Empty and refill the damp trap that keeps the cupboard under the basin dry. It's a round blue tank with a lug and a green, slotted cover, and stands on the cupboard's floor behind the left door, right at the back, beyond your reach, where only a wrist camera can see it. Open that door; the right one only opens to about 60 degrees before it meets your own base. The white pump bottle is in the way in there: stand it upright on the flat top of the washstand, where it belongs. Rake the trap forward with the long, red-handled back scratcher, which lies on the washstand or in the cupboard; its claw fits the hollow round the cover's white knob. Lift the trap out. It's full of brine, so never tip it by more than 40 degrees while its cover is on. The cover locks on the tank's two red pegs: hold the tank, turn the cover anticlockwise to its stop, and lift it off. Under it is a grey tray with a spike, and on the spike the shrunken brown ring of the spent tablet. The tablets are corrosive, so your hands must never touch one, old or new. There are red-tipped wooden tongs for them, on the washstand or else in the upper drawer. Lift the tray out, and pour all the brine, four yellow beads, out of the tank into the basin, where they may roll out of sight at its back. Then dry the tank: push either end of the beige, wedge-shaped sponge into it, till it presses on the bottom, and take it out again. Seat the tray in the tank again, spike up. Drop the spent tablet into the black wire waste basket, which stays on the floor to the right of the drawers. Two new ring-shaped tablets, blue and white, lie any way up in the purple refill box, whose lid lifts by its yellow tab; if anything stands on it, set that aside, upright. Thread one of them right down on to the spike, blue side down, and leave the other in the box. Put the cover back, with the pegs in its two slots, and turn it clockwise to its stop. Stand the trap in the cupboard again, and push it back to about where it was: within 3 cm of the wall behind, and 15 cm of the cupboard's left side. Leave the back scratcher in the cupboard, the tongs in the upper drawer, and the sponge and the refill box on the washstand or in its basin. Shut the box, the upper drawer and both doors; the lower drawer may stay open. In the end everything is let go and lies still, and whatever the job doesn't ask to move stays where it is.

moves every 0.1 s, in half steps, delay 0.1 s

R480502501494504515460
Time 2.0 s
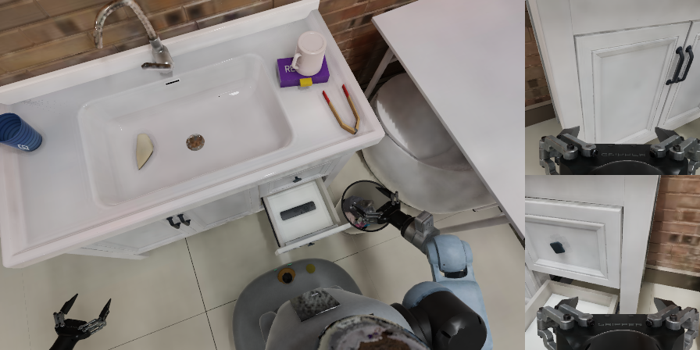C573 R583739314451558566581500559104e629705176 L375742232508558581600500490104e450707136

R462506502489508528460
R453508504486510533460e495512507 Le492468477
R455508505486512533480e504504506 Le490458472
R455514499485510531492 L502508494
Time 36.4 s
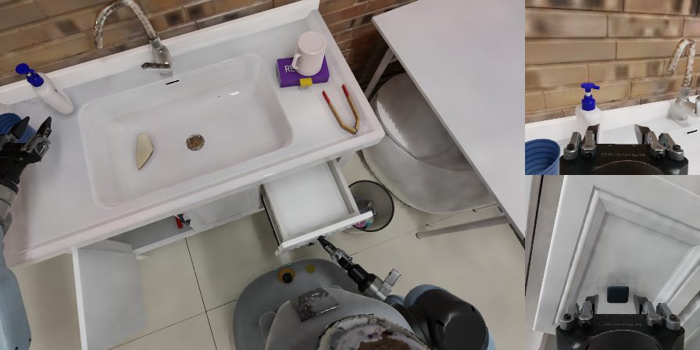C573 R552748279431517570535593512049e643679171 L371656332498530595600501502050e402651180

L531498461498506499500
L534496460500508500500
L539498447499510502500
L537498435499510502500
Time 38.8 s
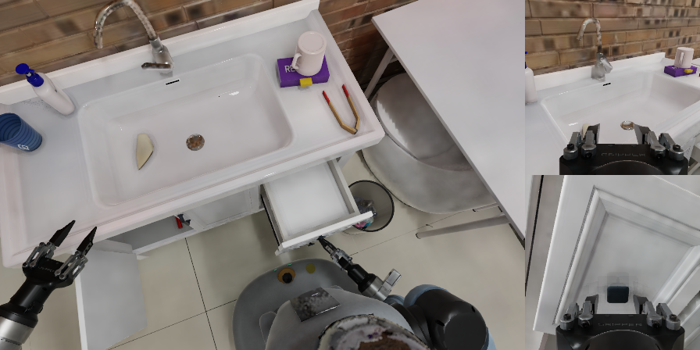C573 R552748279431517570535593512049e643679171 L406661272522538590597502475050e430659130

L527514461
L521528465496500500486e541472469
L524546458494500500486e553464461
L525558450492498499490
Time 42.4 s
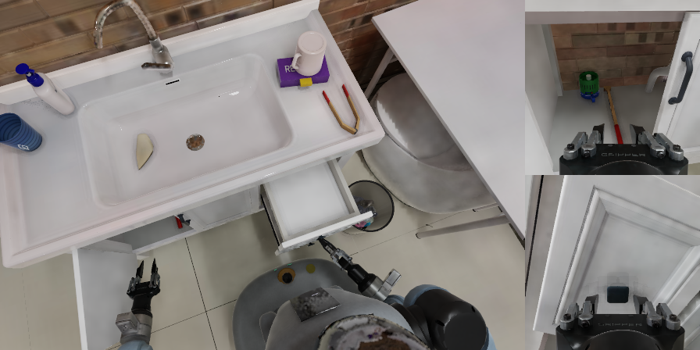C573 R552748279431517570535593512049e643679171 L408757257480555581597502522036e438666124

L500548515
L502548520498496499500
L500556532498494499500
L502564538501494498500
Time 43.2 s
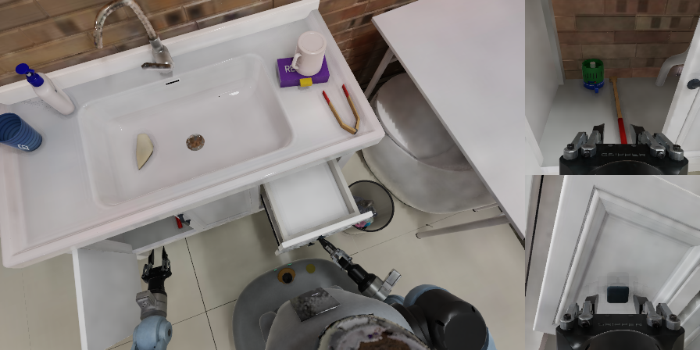C573 R552748279431517570535593512049e643679171 L408777268474555579595502530036e430683137

L501540530e521562517
L501540530500496500500
L499552539500496500500
L502562544501494498500
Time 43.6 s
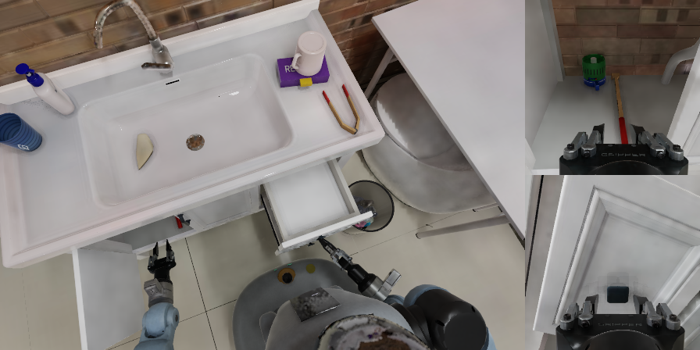C573 R552748279431517570535593512049e643679171 L407786276471555579594502533036e433696142

L501542529
L501542529500496500500
L500554537
L503562545500496500500
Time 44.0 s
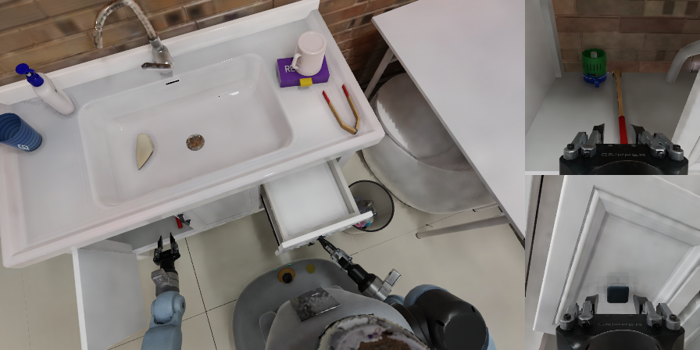C573 R552748279431517570535593512049e643679171 L407796283469554578593502536036e437708148

L499542528e526546532
L501542529501496498500e528544533
L498552536500494500500
L502556544500494500500
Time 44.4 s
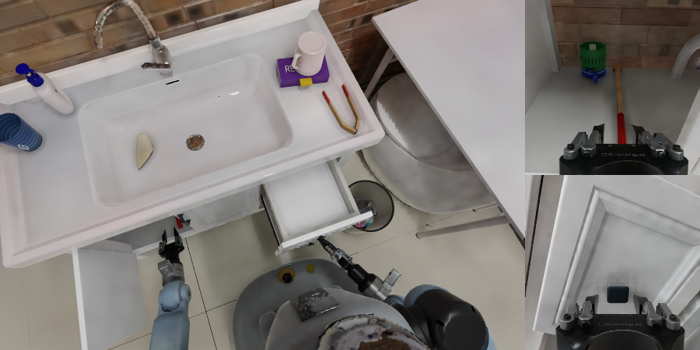C573 R552748279431517570535593512049e643679171 L407805290467554577592502538036e442718156

L503542529
L499536523
L502534522500498500500
L504532523
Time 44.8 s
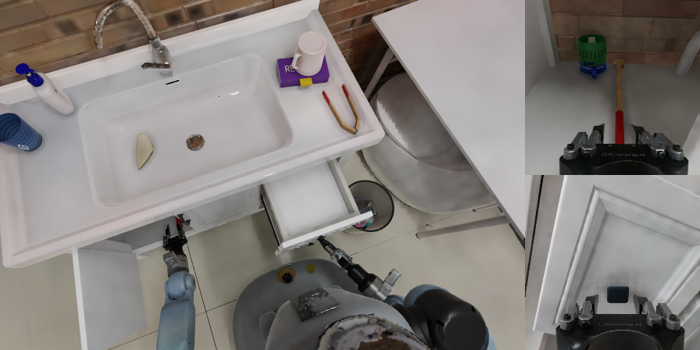C573 R552748279431517570535593512049e643679171 L407813296465554577591502541036e446724164

L504526517
L501520513500498500500
L504518512
L506516511
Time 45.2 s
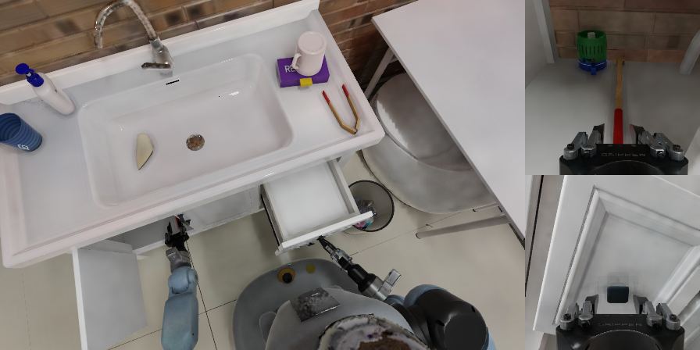C573 R552748279431517570535593512049e643679171 L407818299463554576591502542036e448727169

L503512508
L505512509
L505512509
L507512509500498500500
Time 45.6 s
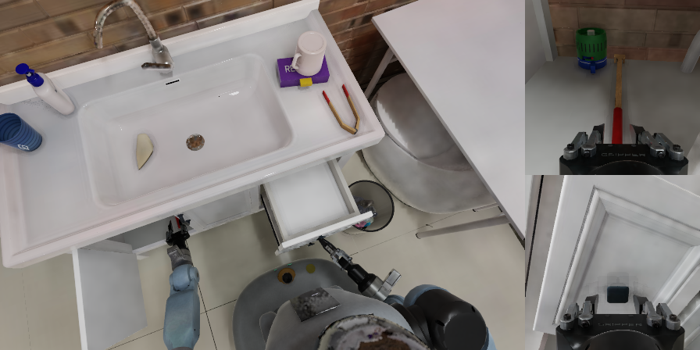C573 R552748279431517570535593512049e643679171 L407820301463554576590502543036e449729172

L506508507e512508507
L507504503
hold
hold
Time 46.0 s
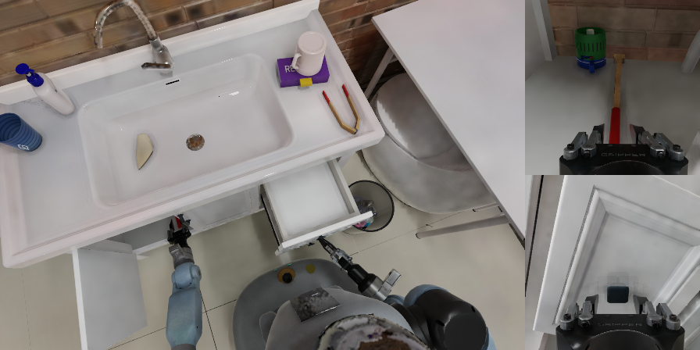C573 R552748279431517570535593512049e643679171 L407821302462553576590502544036e450730174

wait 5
L494528509500506500500
L489554517500508500500
L481564516498506499500
L487544510
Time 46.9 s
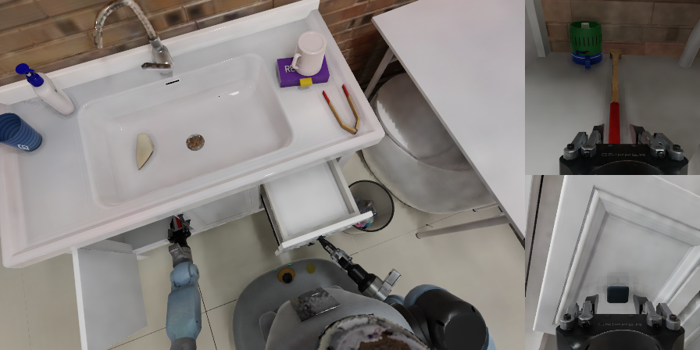C573 R552748279431517570535593512049e643679171 L406827304466553577592501540036e451731179

L489530506
L495526511
L499516508500502500464
L497506503499502502464
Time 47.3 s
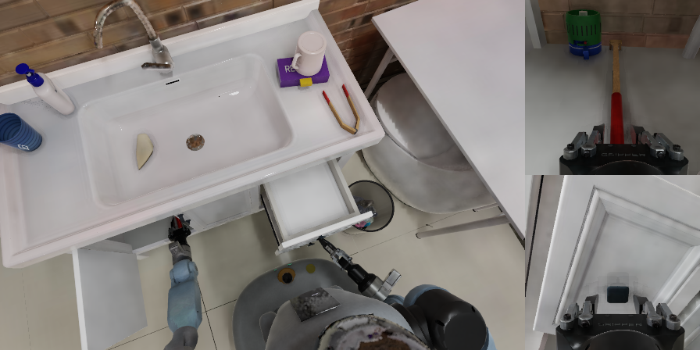C573 R552748279431517570535593512049e643679171 L405834306467554577592501539031e451733186

L496500500499500502475
L498500499500500500483
L500500500500500500483
L500500500500500500483
L498484499
L498470499
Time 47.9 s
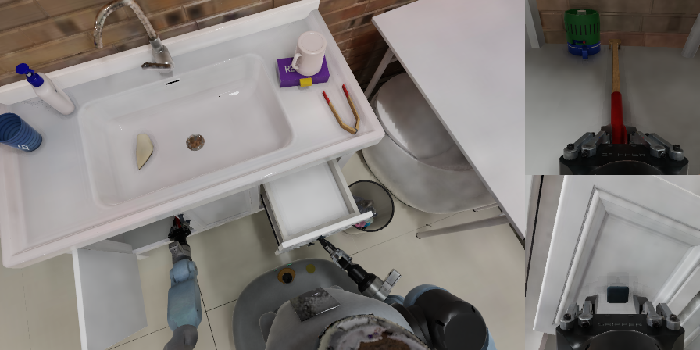C573 R552748279431517570535593512049e643679171 L405834306467554577592502538018e451733186

L498460504
L499454508
L500468506
L498484504e507502494
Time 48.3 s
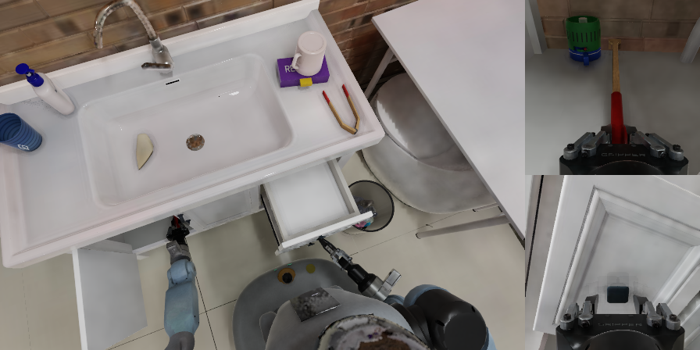C573 R552748279431517570535593512049e643679171 L405828306467555577592502538018e449731181

L501496503e509504499
L500496504
L500496504
L498494504
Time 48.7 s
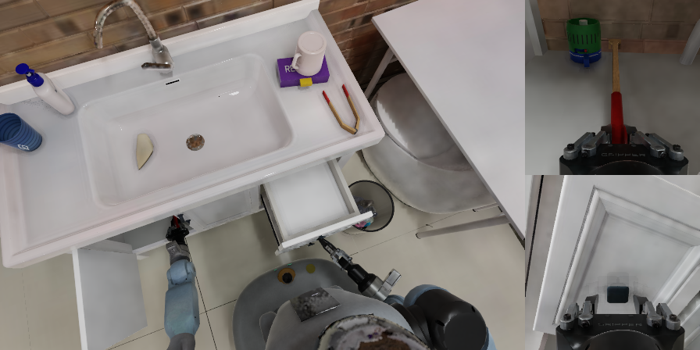C573 R552748279431517570535593512050e643679171 L405827306467554577592502538018e450732181

L498494504
L500496504
L498496504
L498496504
L498496504
L498496504
L498496504
L498496504
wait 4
L502460494
L502422490
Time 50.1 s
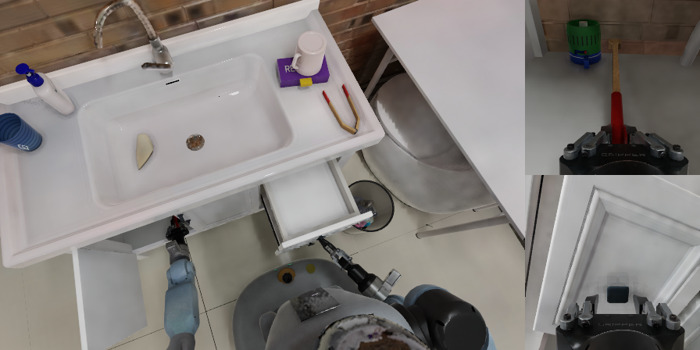C573 R552748279431517570535593512050e643679171 L405826306467554577592502538018e450731179

L500398489
L504398491
L485424479
L463448468e487476458
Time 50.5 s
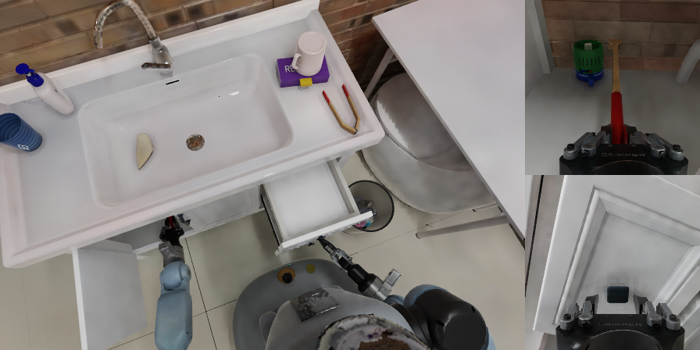C573 R552748279431517570535593512050e643679171 L404808303467554577592502539018e445726169

L468480472e497488475
L467496476
L463504474
L453508468
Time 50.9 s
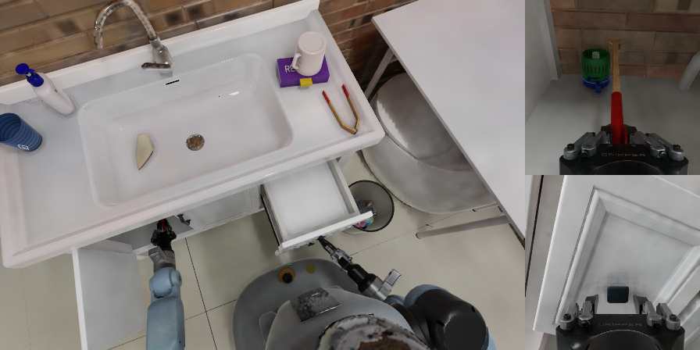C573 R552748279431517570535593512050e643679171 L397803299468554578593501538018e443723164

L472508478
L479506483
L479504483
L475506481499500502490
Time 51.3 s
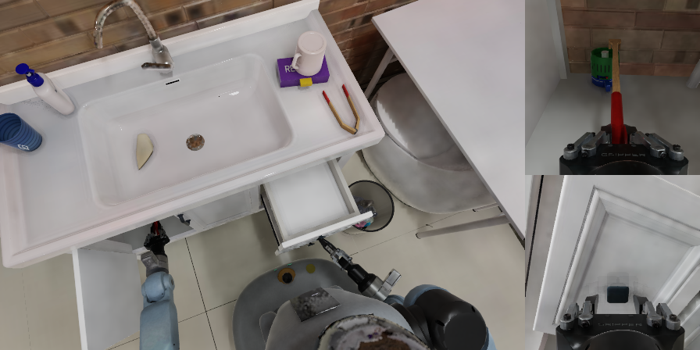C573 R552748279431517570535593512050e643679171 L392804295467554578593501538018e442721163

L481508484
L484506487
L484504487
L486504488
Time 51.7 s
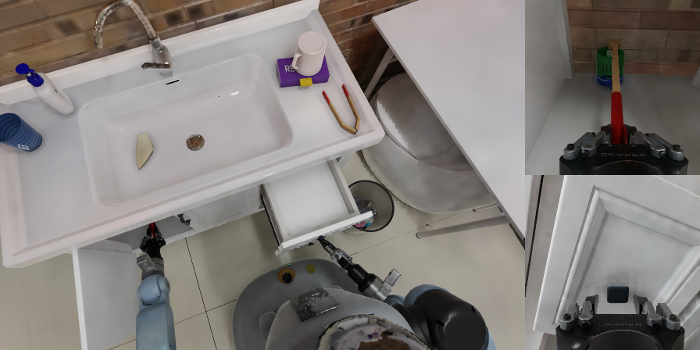C573 R552748279431517570535593512050e643679171 L389804293467553578593502538018e441720162

L486506488
L486504488
L490504492
L494504493
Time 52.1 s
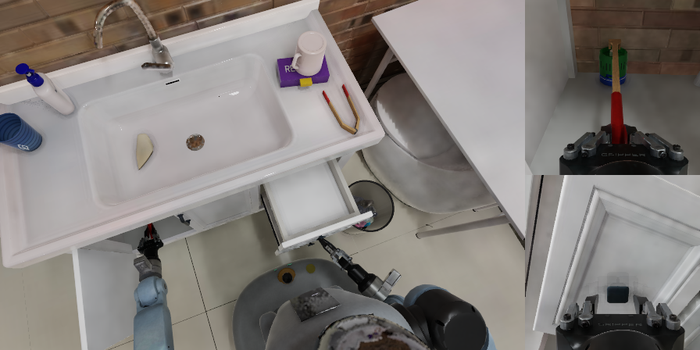C573 R552748279431517570535593512050e643679171 L386804292467553578593502538018e440719162

L498504495
L499502497
L499502497
L500504496
L500504496
L499504497
L499504497
L499502497
L499502497
L499504497
L499504497
L499502497
L499502497
L500504496
L500504496
L499502497
L499502497
L500504496
L500504496
L499502497
L499502497
L500504496
L500504496
L499512497
L499522497
L502528496
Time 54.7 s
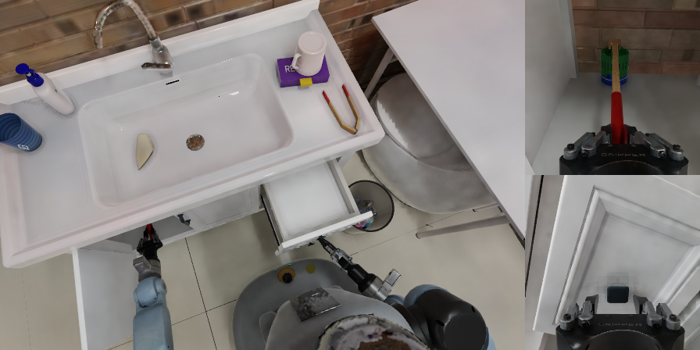C573 R552748279431517570535593512050e643679171 L386805291467553578592502538018e440720163

L502530496
L501530498
L499530497
L503520488
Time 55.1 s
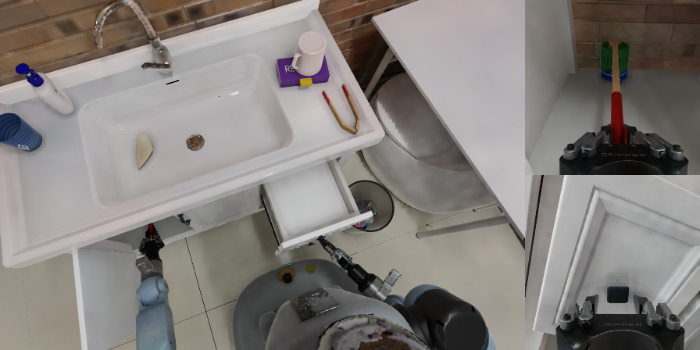C573 R552748279431517570535593512050e643679171 L386810292467553578592502538018e441721165

L506510479
L510504476
L507500477
L512500460
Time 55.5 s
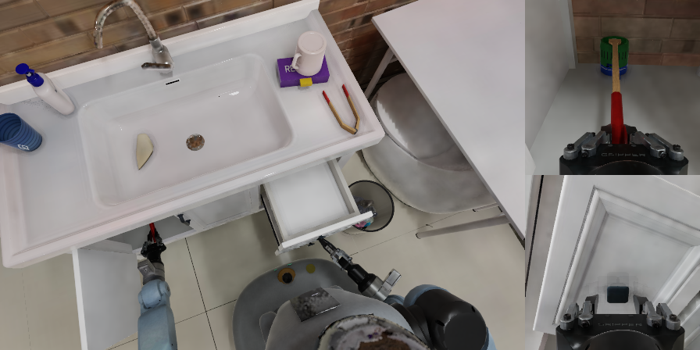C573 R552748279431517570535593512050e643679171 L387812288467554578593502538018e442721163

L521502439
L525504428
L527504429
L526502431
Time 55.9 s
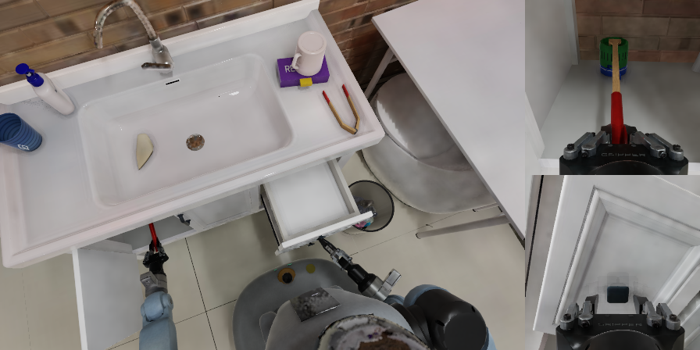C573 R552748279431517570535593512050e643679171 L391811278467553578592502538018e444718154

L526502431e525482450
L526502431e529482451
L528504431
L528504431
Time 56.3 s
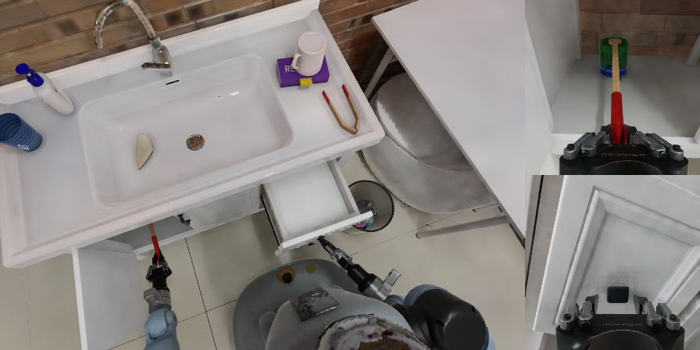C573 R552748279431517570535593512050e643679171 L396811265467553578592502538018e448713145

L528504431
L526504431
L524504430
L525504428
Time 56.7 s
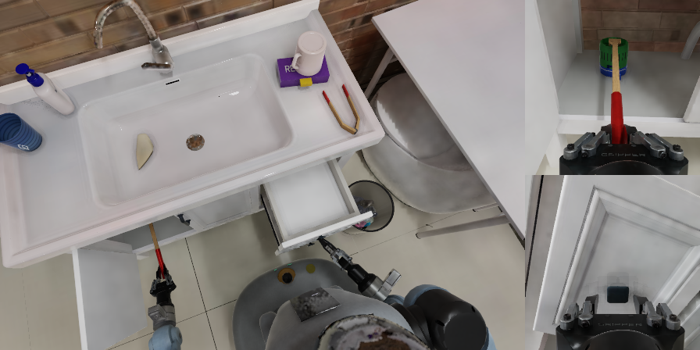C573 R552748279431517570535593512050e643679171 L401811252467553578593502538018e451708137

L526502431
L528504431e530476465
L528504431e533478466
L527504429
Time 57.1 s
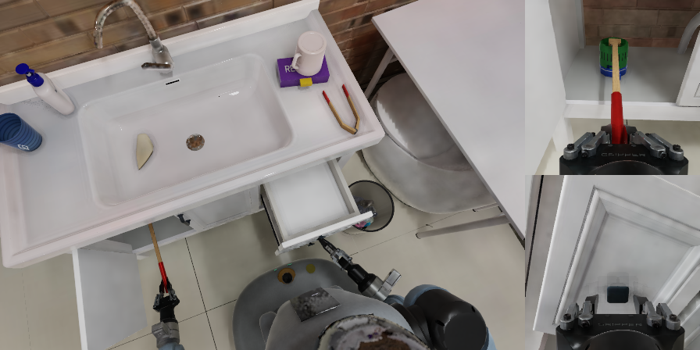C573 R552748279431517570535593512050e643679171 L406811239467553578593502538018e455702130

L525502428
L527504429
L529504430
L527504429
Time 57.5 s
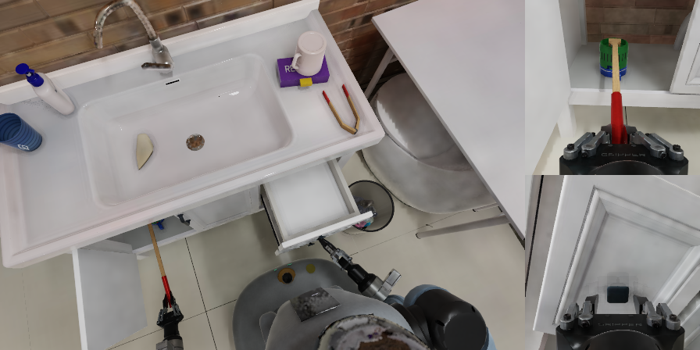C573 R552748279431517570535593512050e643679171 L411810226467553578592502538018e459697124

L525506428e540482475
L516506450e537494485
L506506470
L501504481
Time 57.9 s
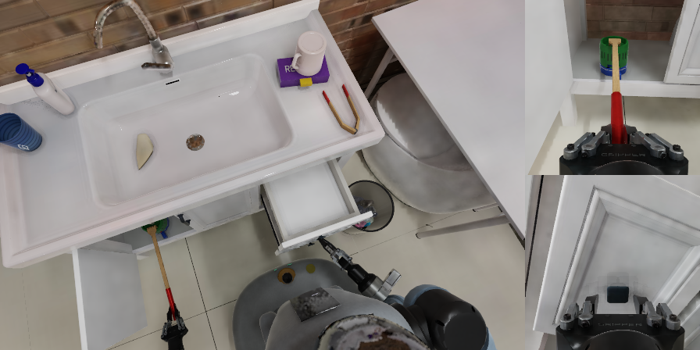C573 R552748279431517570535593512050e643679171 L415810217467553578593502538018e465694121

L506504479
L508506475
L503502488e522502494
L498498499e521506496
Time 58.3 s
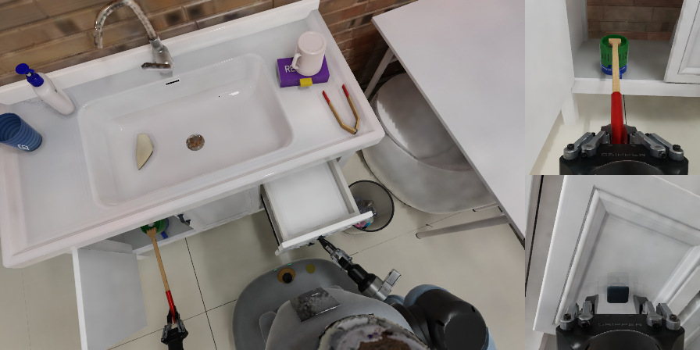C573 R552748279431517570535593512050e643679171 L416810214467553578593502538018e466693120

L499468502
L501438498
L502454496
L503484499
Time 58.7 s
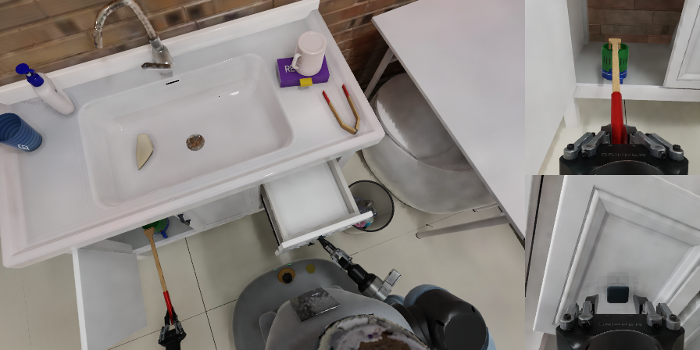C573 R552748279431517570535593512050e643679171 L416803214467553578592502538018e468689117

hold
hold
hold
hold
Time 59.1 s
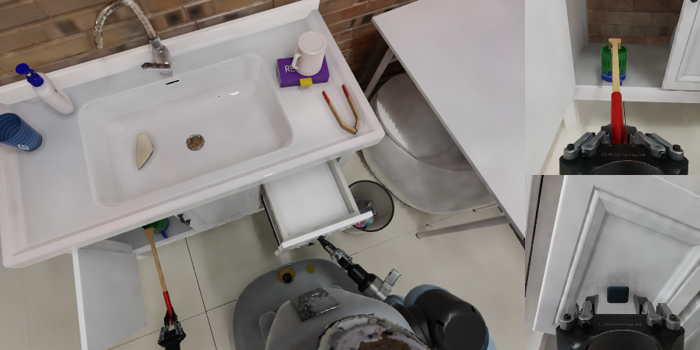C573 R552748279431517570535593512050e643679171 L416802214467554578593502538018e468688116

hold
hold
hold
hold
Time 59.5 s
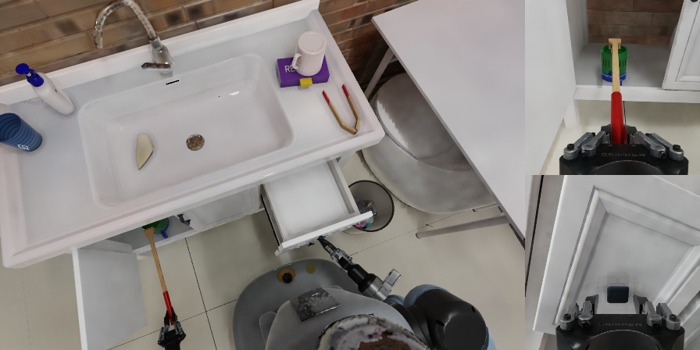C573 R552748279431517570535593512050e643679171 L416802214467554578593502538018e468688116

hold
hold
hold
hold
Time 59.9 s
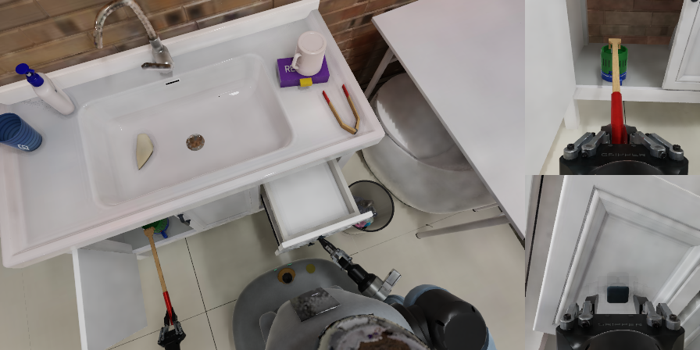C573 R552748279431517570535593512050e643679171 L416802214467554578593502538018e468688116

hold
hold
hold
hold
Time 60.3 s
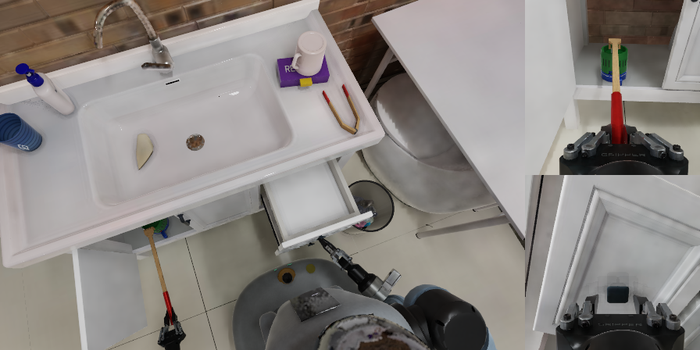C573 R552748279431517570535593512050e643679171 L416802214467554578593502538018e467688117

hold
L499502530500506500490
L497502561500508500490
L497500581502510501490
L501498555503506499490
L500500552503506499490
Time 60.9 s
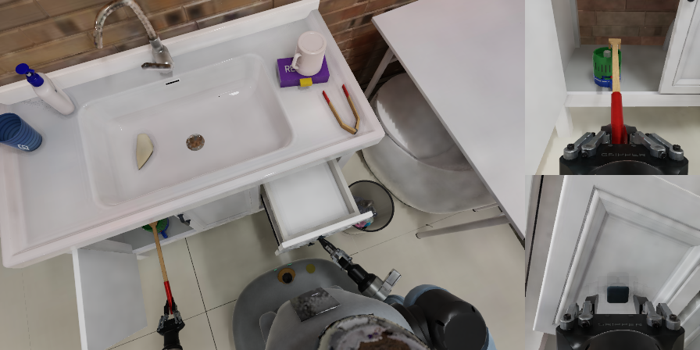C573 R552748279431517570535593512050e643679171 L415803225471554579594502533018e464691120

L503504562500508500490
L501502578500510500490
L500500552e495528517
L500500554502506501490e498530521
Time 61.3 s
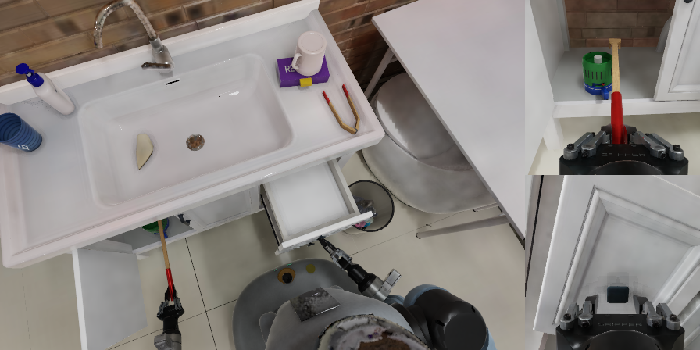C573 R552748279431517570535593512050e643679171 L414803236475554580596502529018e460696124

L498506562500506500490
L496502578502508501490
L499502551
L498512547501504498490
